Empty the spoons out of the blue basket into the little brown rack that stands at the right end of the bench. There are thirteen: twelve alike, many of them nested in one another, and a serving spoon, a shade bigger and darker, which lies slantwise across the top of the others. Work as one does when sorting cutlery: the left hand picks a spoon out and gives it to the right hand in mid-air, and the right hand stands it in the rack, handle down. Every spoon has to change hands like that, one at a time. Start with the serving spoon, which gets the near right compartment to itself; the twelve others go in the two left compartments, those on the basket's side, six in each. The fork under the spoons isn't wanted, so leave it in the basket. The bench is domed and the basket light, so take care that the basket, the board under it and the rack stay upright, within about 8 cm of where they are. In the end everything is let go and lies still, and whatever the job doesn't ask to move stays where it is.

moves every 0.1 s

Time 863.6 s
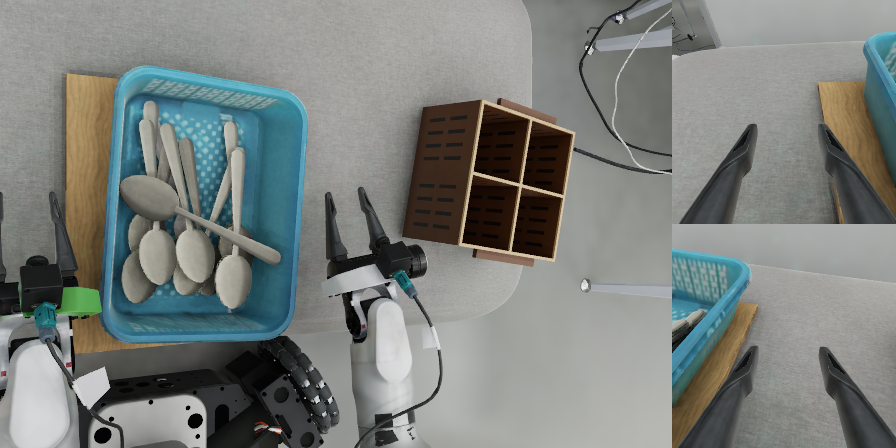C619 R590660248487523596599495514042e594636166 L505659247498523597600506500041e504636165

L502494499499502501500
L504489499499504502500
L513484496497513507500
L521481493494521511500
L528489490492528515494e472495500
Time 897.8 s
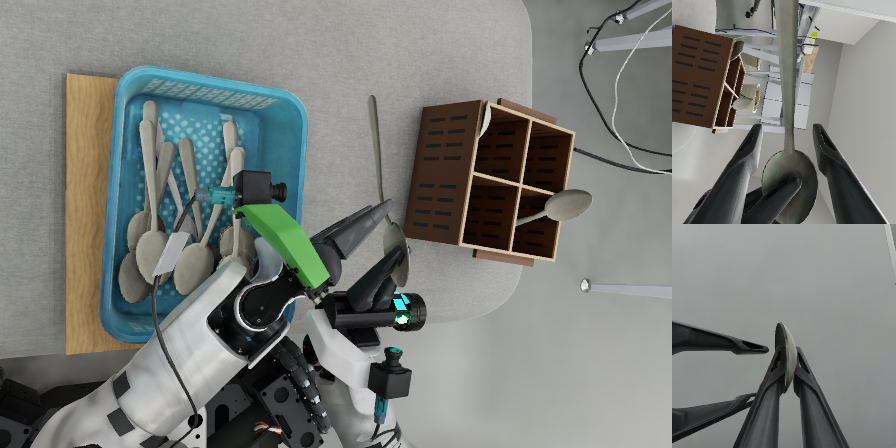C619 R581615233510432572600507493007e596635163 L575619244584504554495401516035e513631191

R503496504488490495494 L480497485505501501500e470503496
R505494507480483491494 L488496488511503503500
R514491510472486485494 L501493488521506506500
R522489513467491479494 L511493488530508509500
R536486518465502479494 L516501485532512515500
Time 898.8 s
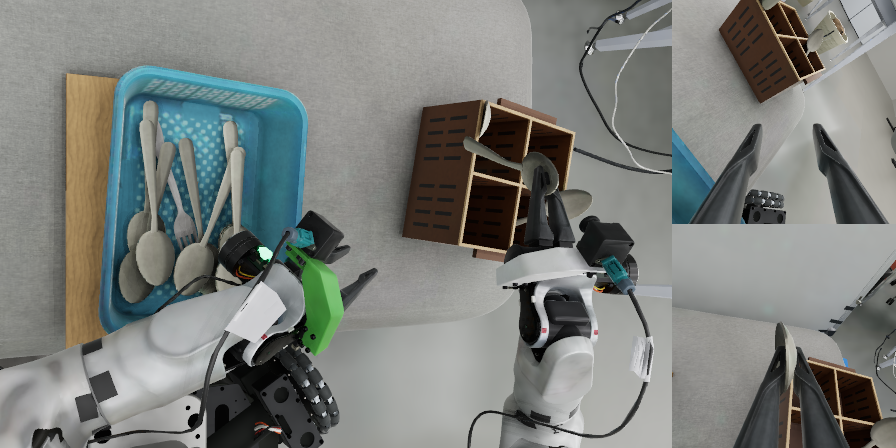C619 R621606255522533592595472487007e628617180 L578634231588537529547435440035e501624201

R577472535473529506494e510452555 L483545506503496540500
R561476528478522507494e501455545 L475543510499489540500
R535485516488512505494 L467535511495481536500e515515486
R516491507495505503494 L464527510493474532500e528534462
R506498503496502501494 L462524507491468527500e535535454
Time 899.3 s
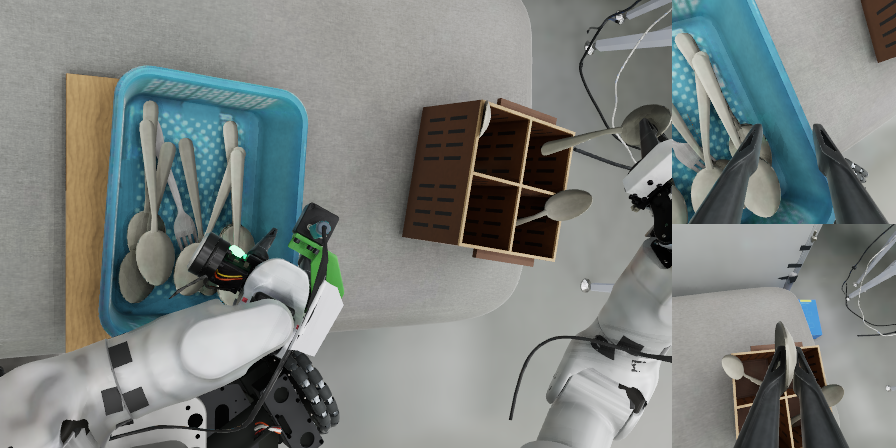C619 R644598265541559569591474468006e630601198 L567650236547578542585474454035e506624201

L459522505490464525500e536528456
L465518502490469518500e530519465
Re506493495 L474514498491477512500e522512475
Re506493495 L488508496495489505500e511505487
R501499499 L499502498
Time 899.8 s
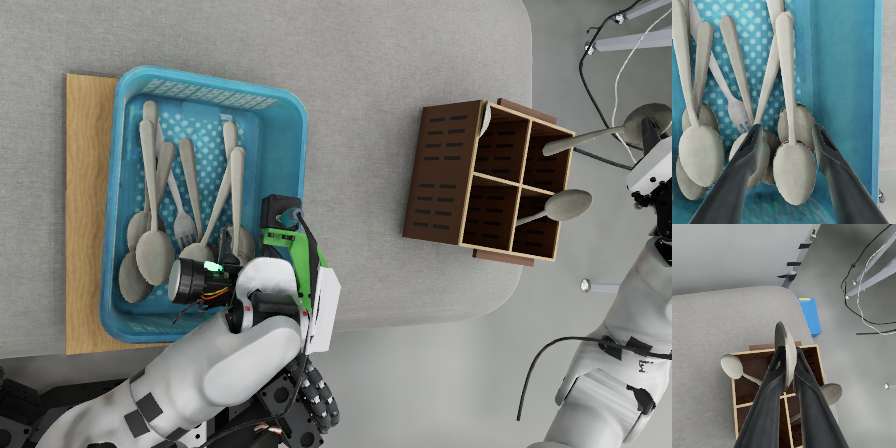C619 R644598265541560569591474468006e630599198 L557655237516588545598490484035e515631190

hold
hold
hold
hold
hold
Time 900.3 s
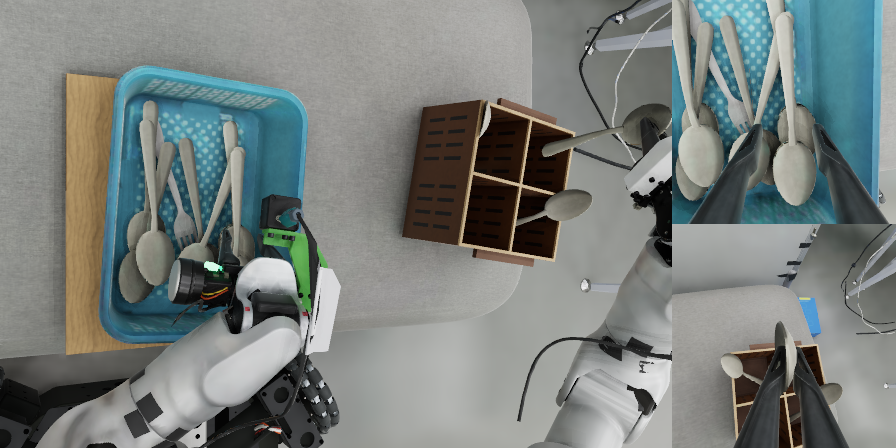C619 R644598265541560569591474468006e630599198 L557655237516588545598490484035e515631190

hold
hold
R499502500 L501504500497500500481
R499505500500501499494 L502509499495500500481
R496519501498504495494 L503518499491499501490
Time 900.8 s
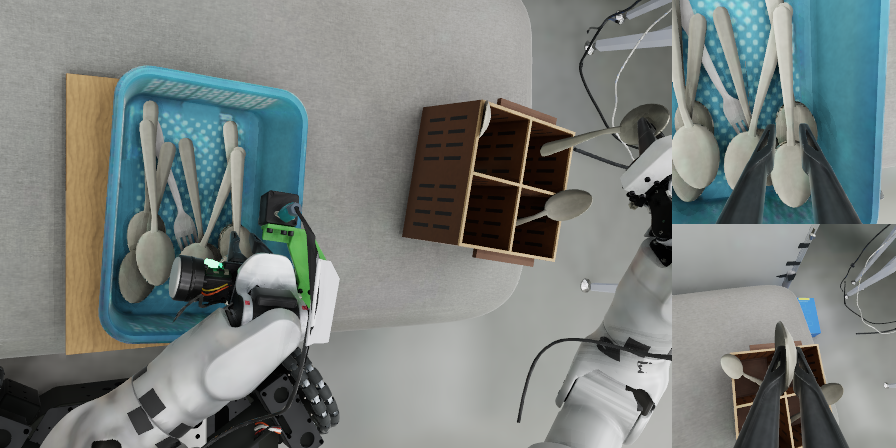C619 R644600265544559568590472467006e630600198 L557659236516590540598490485017e516631190

R493531502496506492494 L503526499488499502500
R490544503494508491494 L503521499492499501500
R489552504494509489494 L502514499496499500500
R489555504493509488494 L501510500
R489555504493510489494 L501507500
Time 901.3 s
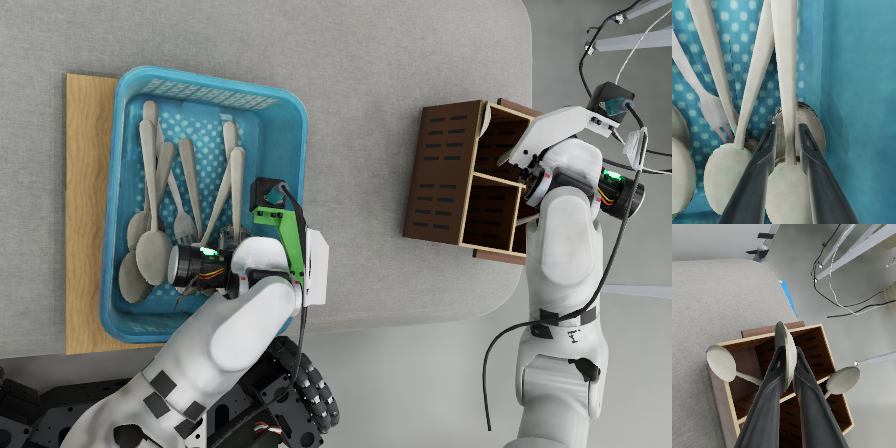C619 R639624267566554553576451456006e623609200 L558667236514594531599490487016e520629191

R491545504495508491494 L501504499500500500484
R493535503496505493494 L500501499500500500484
R496524502497503496494 L500500499500500500494
R498517501e484511502 L499501500500500500494
R500509500e488510500 L499501500500500500494
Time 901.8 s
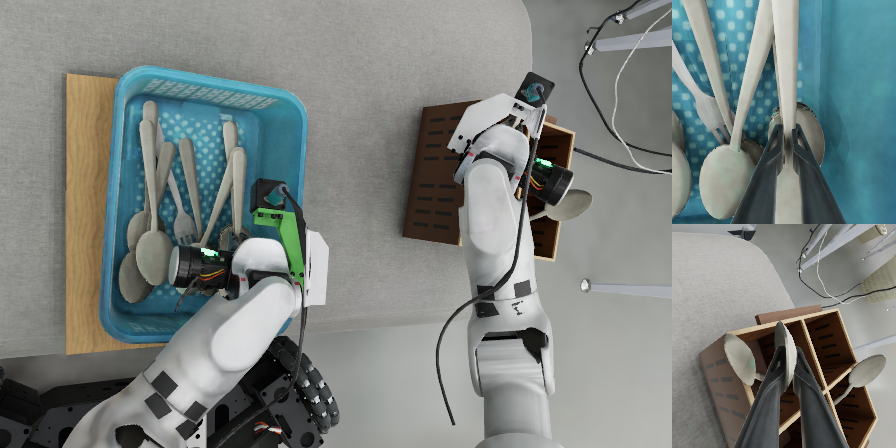C619 R637638269574550546568443454006e613615204 L559668236514594532599489487007e520630190

R499508498
R500503500500500500515 L499494500
R500502500500500500515 L499488500499500499494
R499501499499500500510 L500479501500500497494
L500473501501500496494
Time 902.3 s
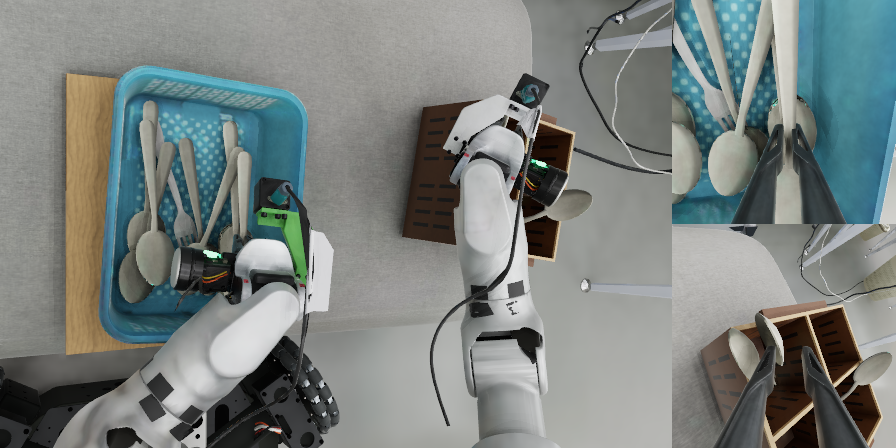C619 R637639269573550545568443454019e612616204 L559661235517594530598486487007e519629191

R493494495e496508495 L500479502
R487488491e497511492 L500488502501500499494
R483486489 L500494501
R481484488 L500498501
R488489492
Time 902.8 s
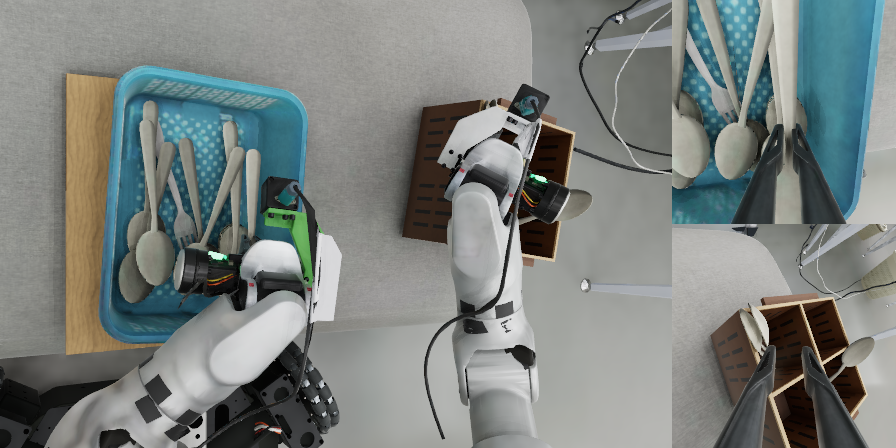C619 R630632264573551545568443454019e612619201 L559657236519593530598484487007e518629192

R495496497e491508497
R498499498e490507498
R498502499
hold
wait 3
L501498500500499498494
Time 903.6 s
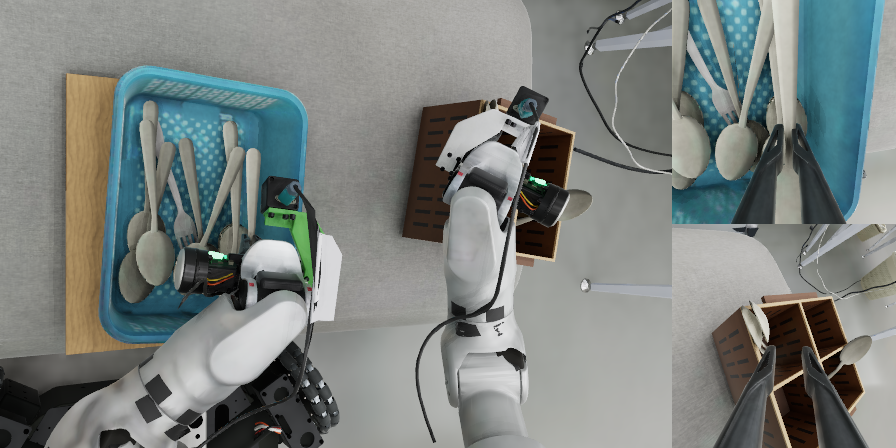C619 R629632263574551545568443454019e610621200 L559656236519593531598484487007e518629192

L502496501499499495494
L507488503498497485494
Re491506499 L512480505498495476494
R498504502504493499511e492511492 L516473507498492467494
R495511504507487499511 L518467509497491461494
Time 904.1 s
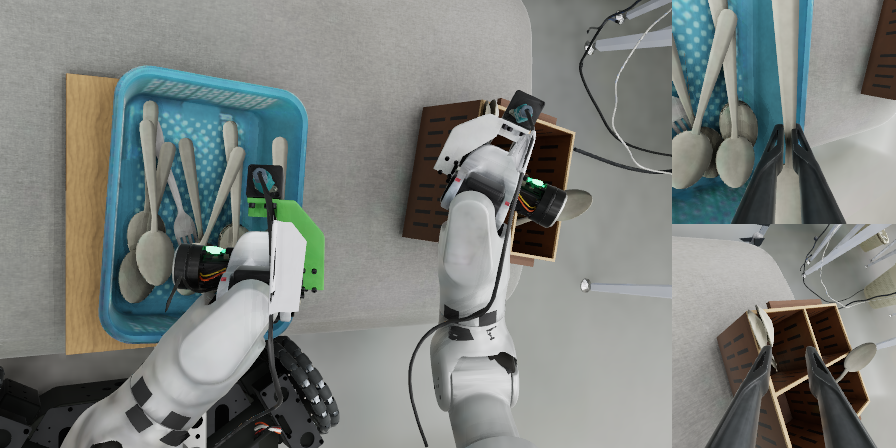C619 R628633265570548553571444457027e608624197 L565646239553579531583445498007e519630190

R489515503513477498506 L519465509497491460494
R483518502519469497500 L518465510497490460494
R473516491523468500500 L517465510497490460494
R465511483526469504500 L517465510497491460494
R459504474528473507500 L515469509497492464494
